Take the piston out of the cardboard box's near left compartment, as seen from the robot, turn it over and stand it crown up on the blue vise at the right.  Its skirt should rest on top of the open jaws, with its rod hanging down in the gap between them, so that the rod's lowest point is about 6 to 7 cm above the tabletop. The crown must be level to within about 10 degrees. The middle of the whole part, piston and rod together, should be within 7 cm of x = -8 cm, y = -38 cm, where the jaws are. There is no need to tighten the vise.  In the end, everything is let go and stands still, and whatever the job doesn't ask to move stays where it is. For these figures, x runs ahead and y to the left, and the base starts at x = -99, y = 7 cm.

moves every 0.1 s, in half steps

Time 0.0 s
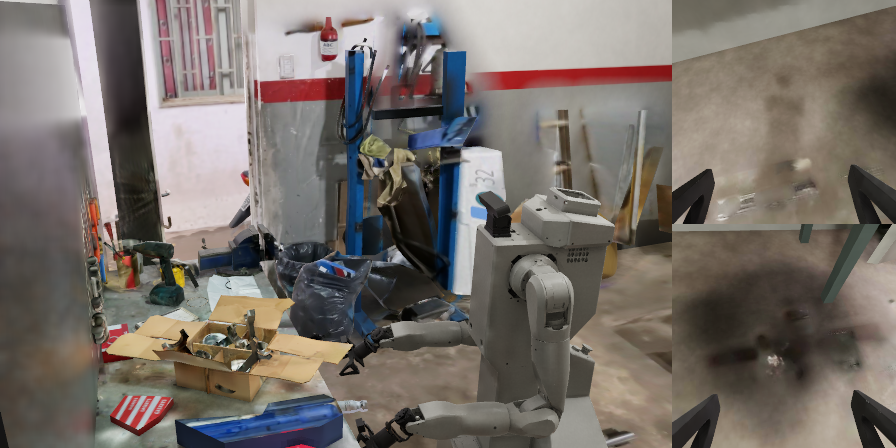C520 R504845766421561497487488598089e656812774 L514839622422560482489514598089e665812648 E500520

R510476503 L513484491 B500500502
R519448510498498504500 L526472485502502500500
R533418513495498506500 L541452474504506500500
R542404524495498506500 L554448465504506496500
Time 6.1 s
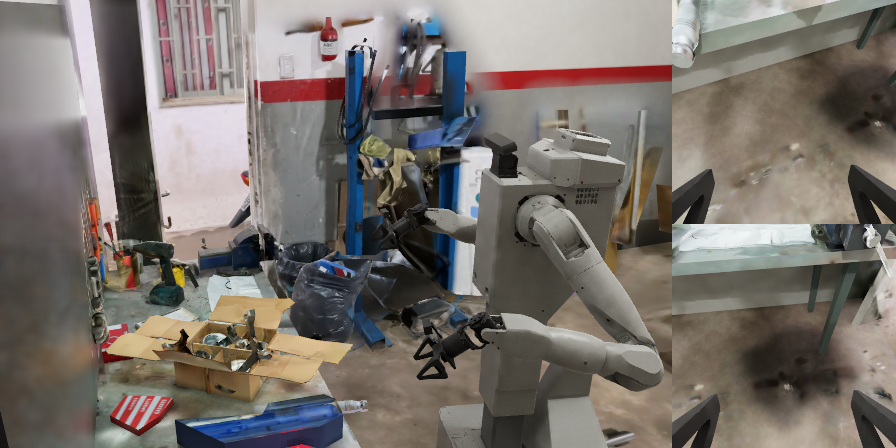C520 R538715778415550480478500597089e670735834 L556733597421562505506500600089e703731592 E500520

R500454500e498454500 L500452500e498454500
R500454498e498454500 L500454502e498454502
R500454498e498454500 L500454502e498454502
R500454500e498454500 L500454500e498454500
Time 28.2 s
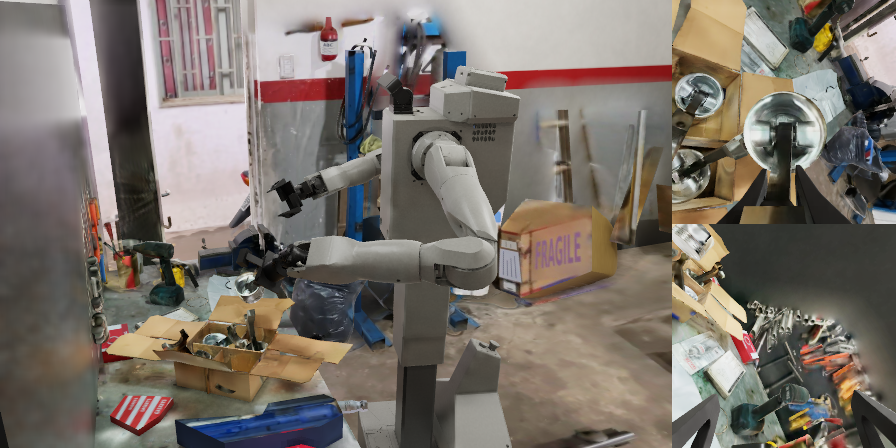C520 R446662743444502417456414527089e556660863 L445681627445554563522436574019e580645564 E500542

R483482466513478528500 L493446570542504506490e487510505
R485480466513478528500 L493440566540504506490
R485482466513478526500 L487434563539502508490
R486484464513478526500 L491438569544504507490
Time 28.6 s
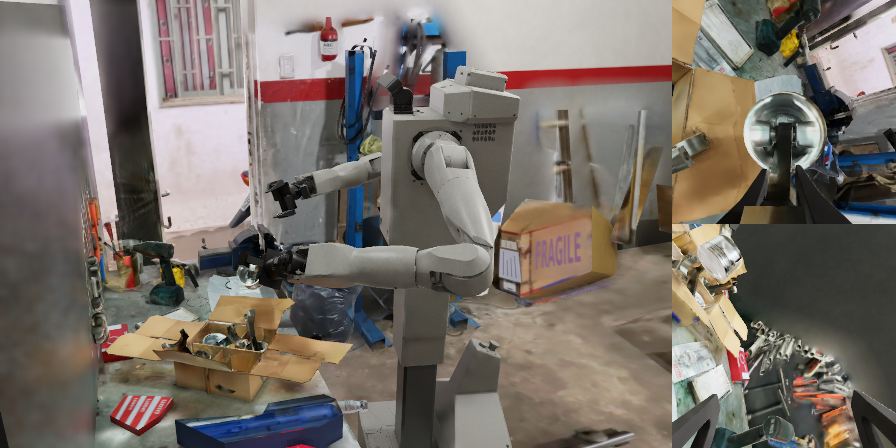C520 R444661736459502409469406511089e548665858 L445679637446541573521422559019e579650566 E500542

R486484464513478526500 L495442570546506505490
R486484464513478526500 L497442568546504505490e486528517
R486482464513478528500 L497442566544504505490e486528517
R486482464513478528500 L497436564544504507490
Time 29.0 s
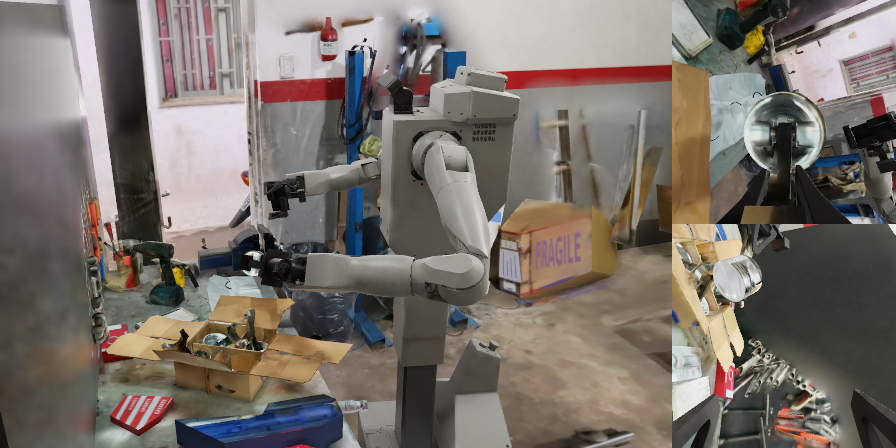C520 R443660729474506404486401497089e540669852 L445678649448526582519410540019e577658570 E500542

R486484464513478526500 L493430564545504509490
R486486464513478526500 L497432566548504507490
R486484462513478526500 L499440564546504505490
R486484460513476526500 L499440562546504505490
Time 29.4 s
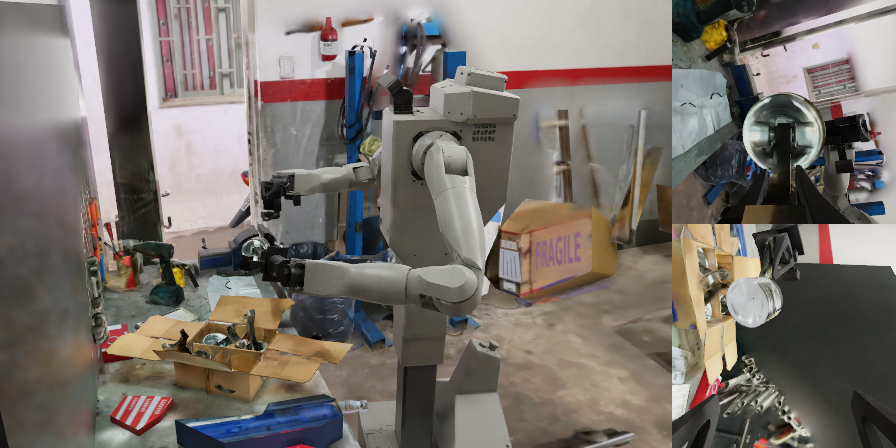C520 R441659721489513402505401486089e530672845 L445675660449507586518404519019e575667576 E500542

R487488450510480521500 L500436556544504505490
R488490446508486517500e443492468 L501438546540502504490
R494494447507490513500e450484477 L500442534534502506490e494538534
R493490469505494511500 L500442522527502507490e497530528
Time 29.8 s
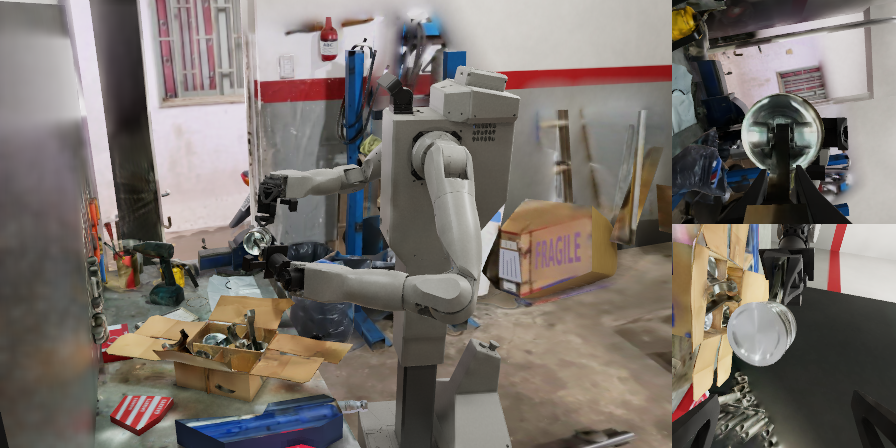C520 R441661712497519402515403481089e521672839 L445674667450495586517402504019e574675582 E500542

R488484483 L501444524527502507490
R494494481e482482498 L503444524527502507490
R498500480e482478502 L502442522529502507490
R496498485 L504442521528502505490
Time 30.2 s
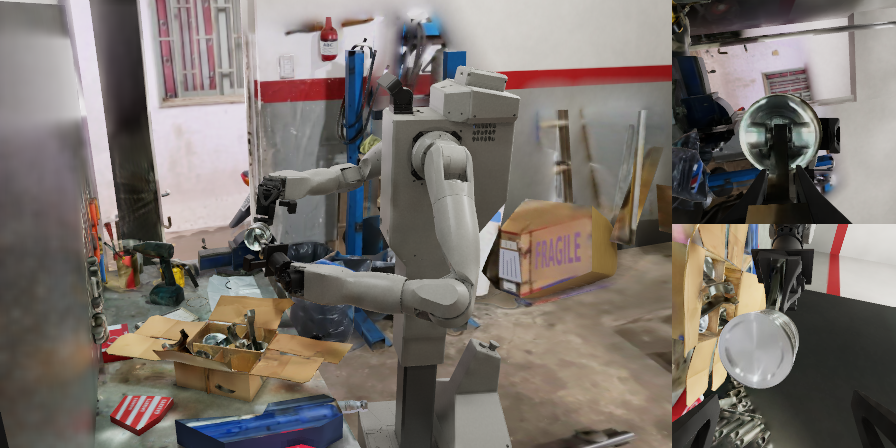C520 R441661707498519402517403481089e517670838 L445672672450487586516402494019e574680587 E500542

R488486495 L502446516526502505490
R492492495 L503448510519502506490e497520524
R496498498e489476511 L503446512521502508490e499522526
R496496498e488470515 L503448514523502507490
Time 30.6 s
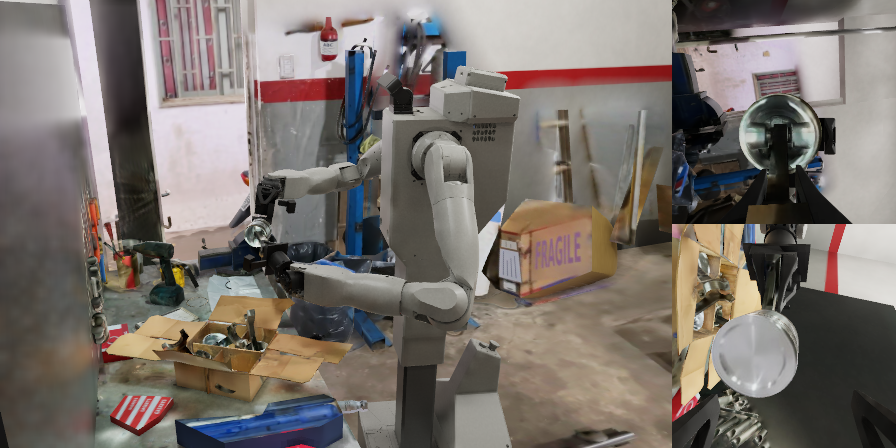C520 R441661706498518402518403482089e516669838 L445672675450482585516402488019e574684591 E500542

R493492505 L504448515521502506490
R489486507 L505450507519502506490
R496492504 L502448500517500508490e499506510
L502448498515500508490
